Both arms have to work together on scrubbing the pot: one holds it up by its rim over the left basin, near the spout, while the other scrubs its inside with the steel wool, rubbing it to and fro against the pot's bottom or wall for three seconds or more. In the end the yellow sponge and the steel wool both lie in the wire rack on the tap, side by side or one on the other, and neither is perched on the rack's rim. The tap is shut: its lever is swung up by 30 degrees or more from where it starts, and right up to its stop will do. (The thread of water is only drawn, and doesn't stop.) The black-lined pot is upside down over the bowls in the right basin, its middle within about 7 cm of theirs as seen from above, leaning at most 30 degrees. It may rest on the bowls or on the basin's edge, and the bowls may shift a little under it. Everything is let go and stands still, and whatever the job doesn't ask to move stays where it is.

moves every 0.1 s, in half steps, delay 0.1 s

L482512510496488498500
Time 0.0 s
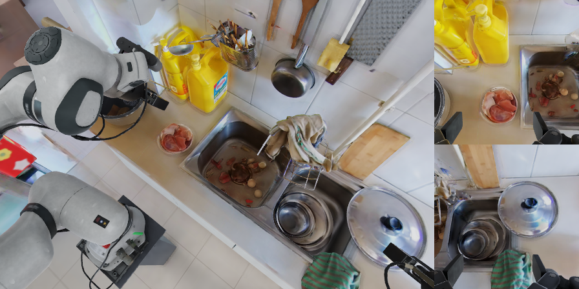C563 R606643251527588539579502439089e507594138 L455644360526588539581502442089e388593224

L467524518491476494500
L436544534484460491500
L423552544479450488500
L410562553476440487500
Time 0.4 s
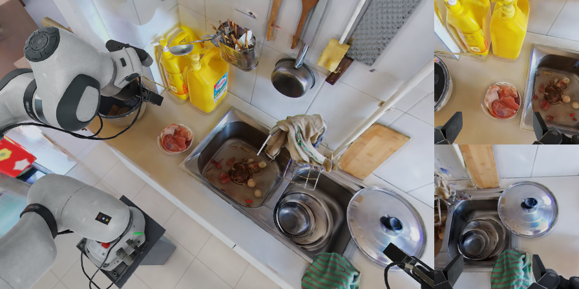C563 R606643251527588539579502439089e507594138 L446650364522590537592493462089e394589226

L408564557475436485500
L405568559475436485500
L405568559475436485500
L406568561478434489500
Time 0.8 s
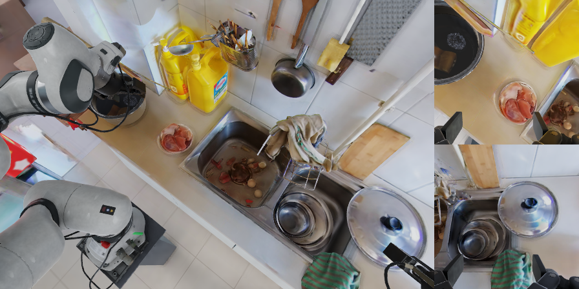C563 R606643251527588539579502439089e507594138 L426664375517594529597480511089e407577239

L408568564479432490500
L409570566480432492500
L409570566481432494500
L410570567481432496500
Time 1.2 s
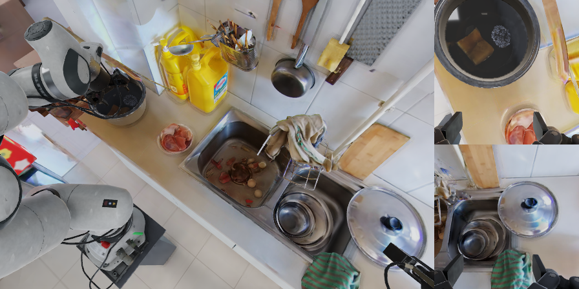C563 R606643251527588539579502439089e507594138 L406679387511597521577479560089e413567265

L412570566481432496500
L423564561482440495500
L433556554486448497500
L455536536491464497500
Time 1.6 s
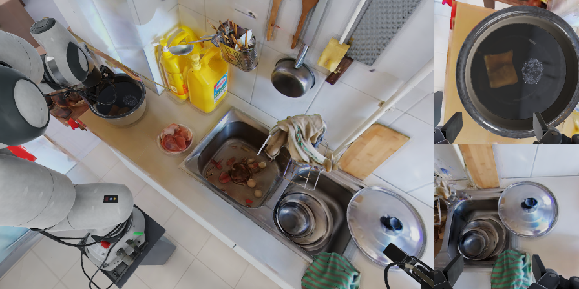C563 R606643251527588539579502439089e507594138 L389693399506599512540487591089e412567292

L468522524493476497500
L487506509497488499500
L495502503
hold
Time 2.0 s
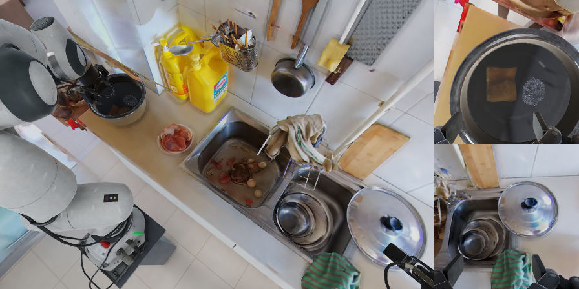C563 R606643251527588539579502439089e507594138 L383697404506599509526490596089e410569302

hold
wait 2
L501524504494496499500
L504550509492492498500
L508582519487490499500
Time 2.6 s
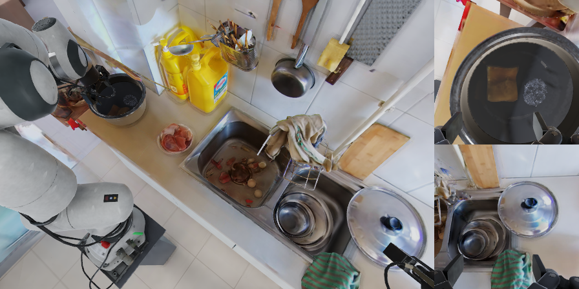C563 R606643251527588539579502439089e507594138 L384700403505600507524492597089e410570304

L513592525486488500500
L510584522486492500500
L505572518488496501500
L503558508493500500500
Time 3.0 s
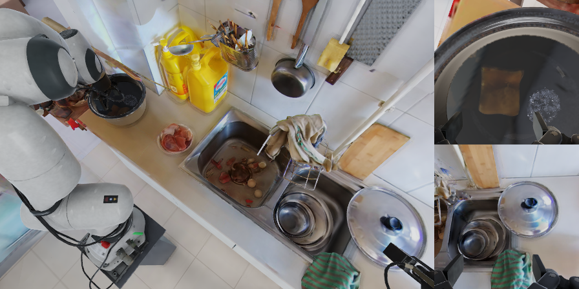C563 R606643251527588539579502439089e507594138 L386718407505600497518502598089e410577320

L504552502493502500500
L503542501496506501500
L500538500497506502500
L499532498499506503500
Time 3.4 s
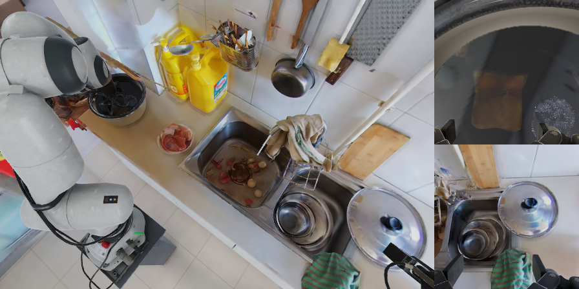C563 R606643251527588539579502439089e507594138 L386728407504600492520507598089e409583328

L498530497497506502500
L498528497498508501500
L497526499499508503500
L497516499501504502461
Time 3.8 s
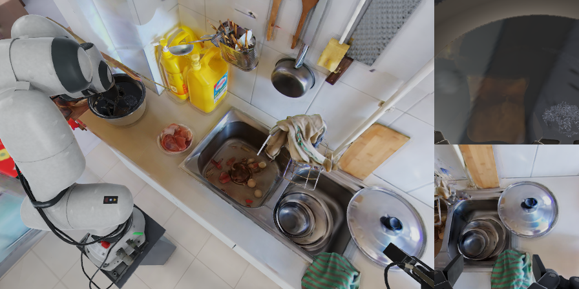C563 R606643251527588539579502439089e507594138 L386734406502600491525508597089e410585331

L500506500500500500461
L500498500500500500464
L500498500500500500474
L502500499500500500479
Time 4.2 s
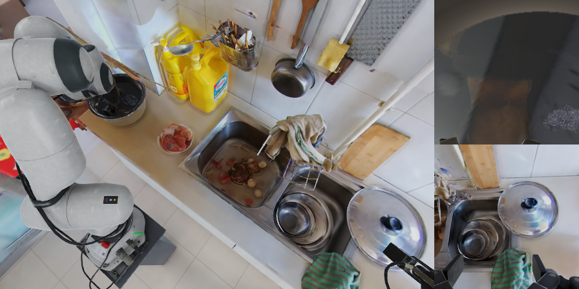C563 R606643251527588539579502439089e507594138 L386735406501600491525508596072e410586332

L502500499499500498479
L500500500500500500479
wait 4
L502474503501494497490
L503450508502490496490
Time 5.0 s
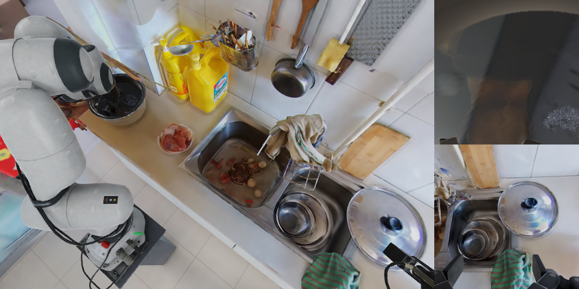C563 R606643251527588539579502439089e507594138 L386735406501600491525508597072e410585331

L502418506505490494490
L498410501509490496490
L495398489514498495490
L492386481516506499490
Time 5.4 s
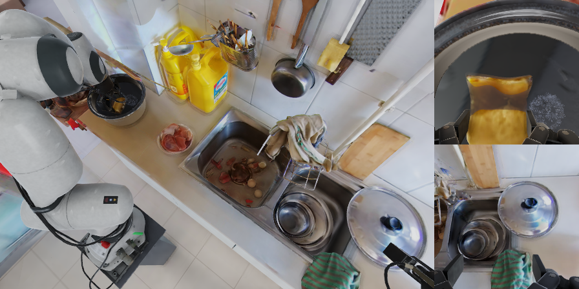C563 R606643251527588539579502439089e507594138 L385719408505600497519502598072e410578321

L494382470516518499490
L495386462516528501490
L513414449509548503490
L529434436505566507490
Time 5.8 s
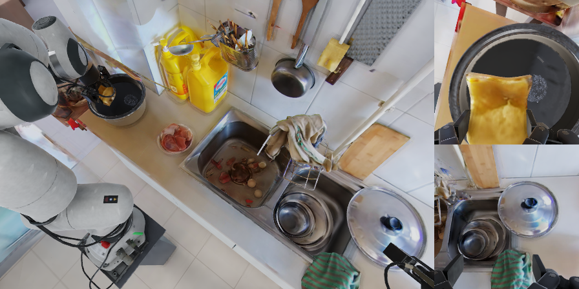C563 R606643251527588539579502439089e507594138 L385695402506600508536491593072e411569299

L561460431503576508490
L579472431505582507490
L591482427507584507490
L589484428507582507490
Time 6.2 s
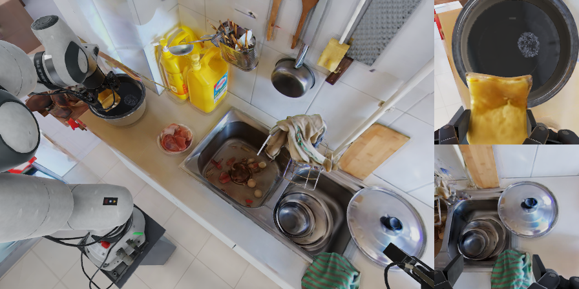C563 R606643251527588539579502439089e507594138 L398687388505600508582491557072e412566279

L592486429507582507490
L593486431507584507490
L594486435507582507490
L595486434507582507490
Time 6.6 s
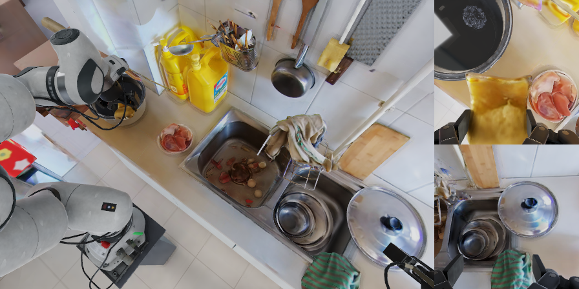C563 R606643251527588539579502439089e507594138 L418684374506599510600494497072e410568259

L599488439507582510490
L599490443507582510490
L603492448507582510490
L605494451507582510490
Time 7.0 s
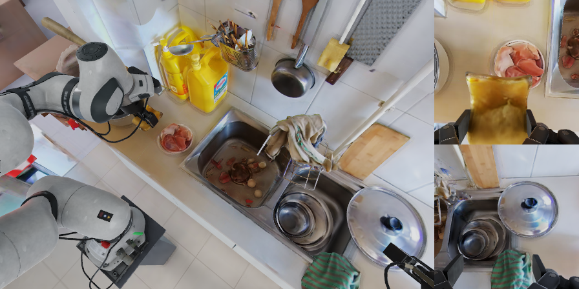C563 R606643251527588539579502439089e507594138 L439682361506599511579502439072e402573247

L605494454510582510490
L607494455510582510490
L608494456508582512490
L610494458508582512490
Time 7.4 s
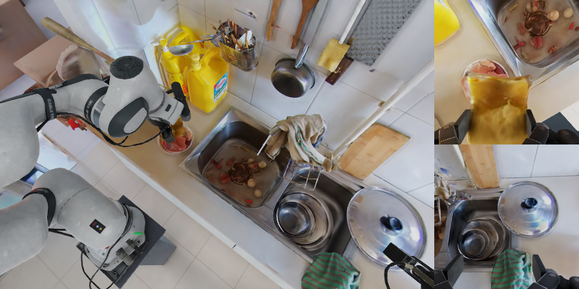C563 R606643251527588539579502439089e507594138 L461680351507599514527512405072e394574249

L611494464508582512490
L614496465508582512490
L614496465507582514490
L615496466509582513490
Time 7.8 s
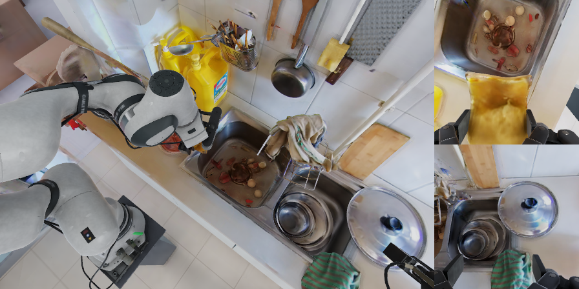C563 R606643251527588539579502439089e507594138 L485679342507599516465517408072e394571260

L616496468509580513490
L616496468509580513490
L619496468509582516490
L620496470507582514490
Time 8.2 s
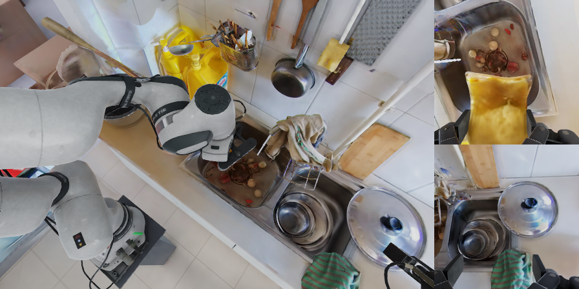C563 R606643251527588539579502439089e507594138 L506679335508598518421517441072e404567271

L621498467512578514490
L623498463516576513490
L626500454522572511490
L627502451527566511490
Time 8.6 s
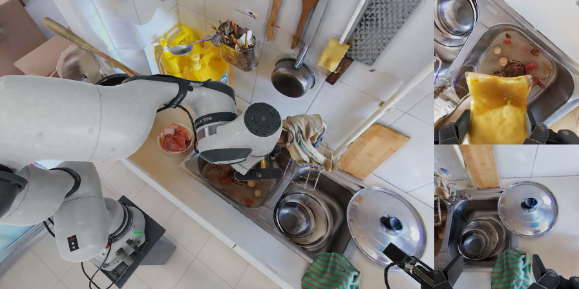C563 R606643251527588539579502439089e507594138 L534678326510597523401509505072e423566280

L621504457525552507490
L620504463521540505490
L611506481512522504490
L602508490506508501490
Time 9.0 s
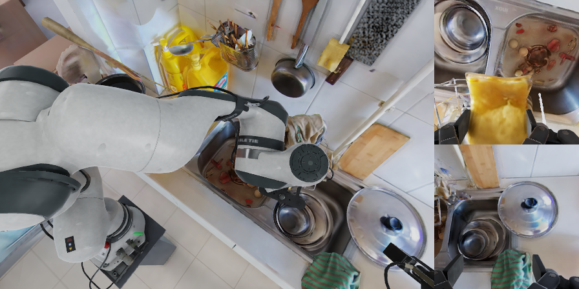C563 R606643251527588539579502439089e507594138 L559679316515593533409501541072e440569283

L581510512
L564510529
L539514541
L527516542
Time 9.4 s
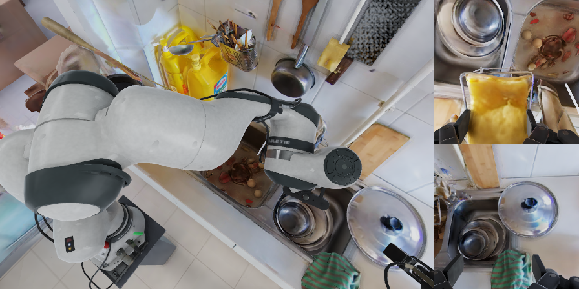C563 R606643251527588539579502439089e507594138 L574682319516593534409500542072e453575287

L514522527
L510526510
L504528499
L503526501
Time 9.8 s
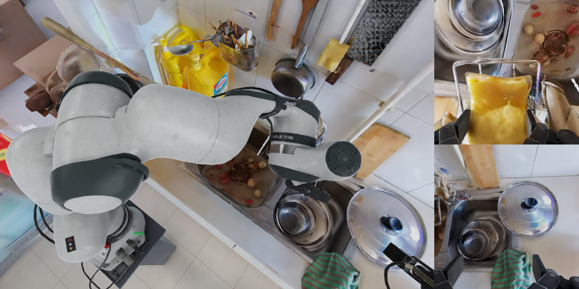C563 R606643251527588539579502439089e507594138 L576686323516593534410500543072e457577289

L502514503
L502504503
hold
hold
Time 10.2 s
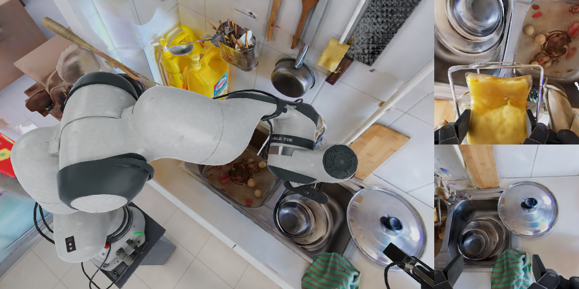C563 R606643251527588539579502439089e507594138 L576689323516593534410500543072e458578289

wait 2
L500500500500500500518
L500500500500500500518
L500500500500500500518
L500500500500500500510
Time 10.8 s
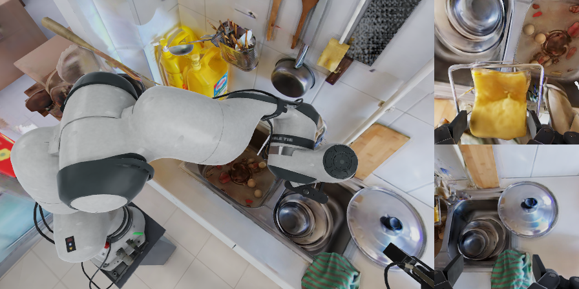C563 R606643251527588539579502439089e507594138 L577689323516593534409500542084e458578289

L493482486
L483464473
L462448463498496501500
L450446467495494503500
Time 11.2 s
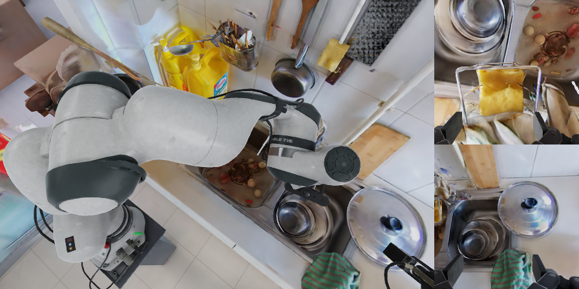C563 R606643251527588539579502439089e507594138 L575684320516593534409500542089e455576288

L421466494483484504500
L398482517473474507500
L374492539466468507500
L371492538466466507500
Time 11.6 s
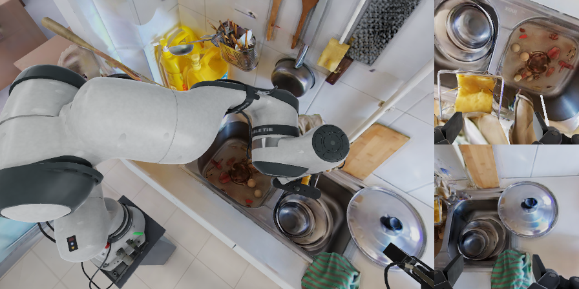C563 R606643251527588539579502439089e507594138 L557677321508597524404501527089e442570285

L369494535468460503500
L370498537470454499500
L370502537475444493500
L370504537482438491500
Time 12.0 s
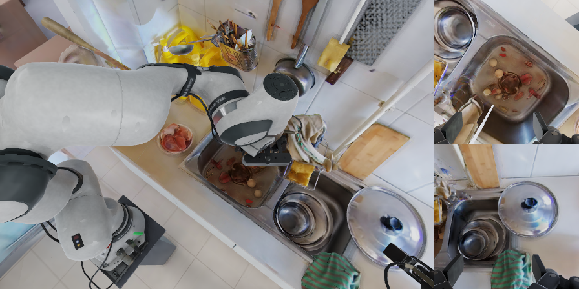C563 R606643251527588539579502439089e507594138 L534676329502600506400502499089e428566283

L374506536488434486495
L380510534491430484495
L383512535494428485493
L383512535493430486500
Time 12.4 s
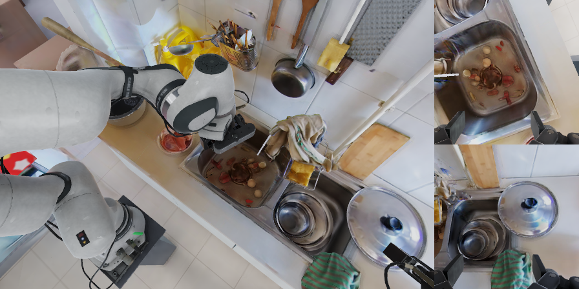C563 R606643251527588539579502439089e507594138 L504678339512599498417509445084e408566273

L384508537494430485495
L381508536494430485500
L383510535494428485495
L383510538494428485500
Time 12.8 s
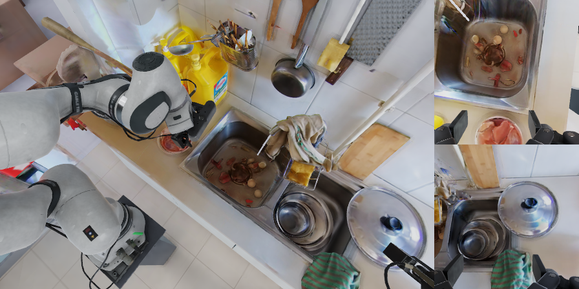C563 R606643251527588539579502439089e507594138 L480679347522598502459512410078e395571259

L381510539493430486495
L378510538493430486500
L378510541490430485495
L375512545488432486500
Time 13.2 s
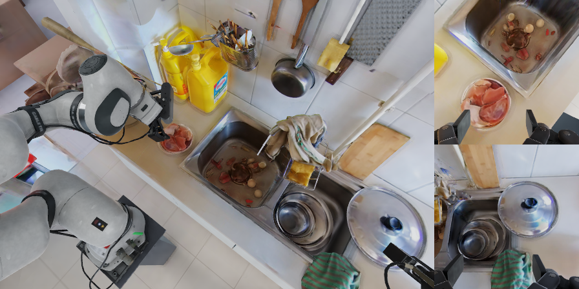C563 R606643251527588539579502439089e507594138 L454681355529595511513507401073e394576245

L375512548485434486495
L374510551484436484500
L376510552481438484495
L376510552480440485500
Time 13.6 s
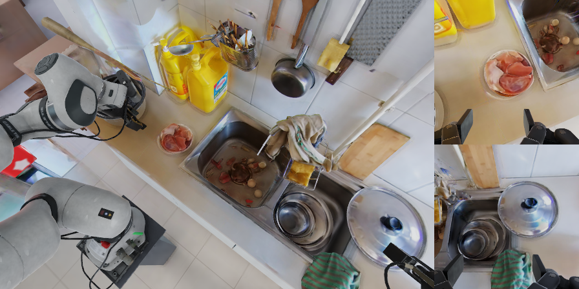C563 R606643251527588539579502439089e507594138 L427684365533593516559493419067e400574246

L377510554479444483495
L378510556477446482500
L376510557476446480495
L377510558477446482500
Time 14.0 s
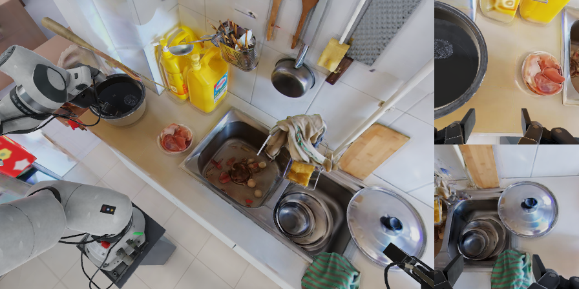C563 R606643251527588539579502439089e507594138 L401686376537591516585474454062e403569263

L377508558477446482494
L378508556477446482500
L377508558478448479494
L377508558478448479500
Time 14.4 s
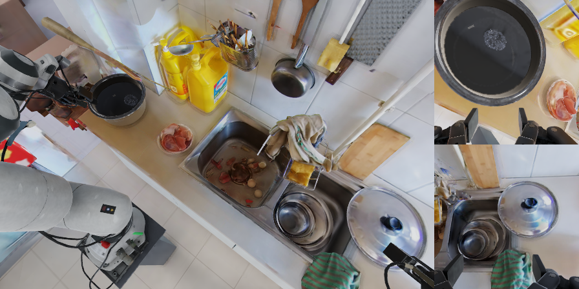C563 R606643251527588539579502439089e507594138 L375688387542589518591458497055e404568288

L392516555480452482495
L410522553483458485500
L462538541490474490500
L496550529497488495500
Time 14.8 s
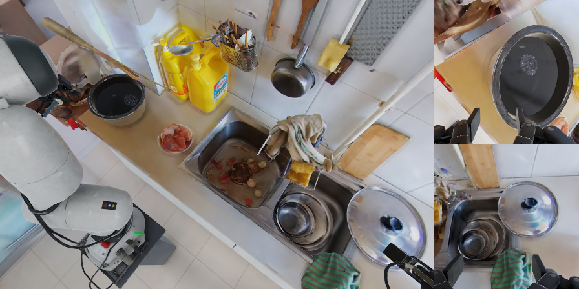C563 R606643251527588539579502439089e507594138 L355692397546587520580450533050e404575314

L524548520
L519540514
L510520508
L503508505
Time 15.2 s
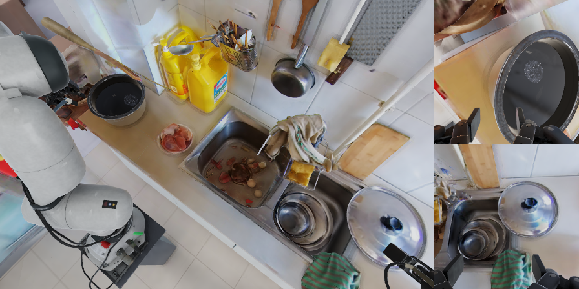C563 R606643251527588539579502439089e507594138 L357701400546586520578449536050e404578321

hold
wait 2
L507516503
L515532504
L519544506
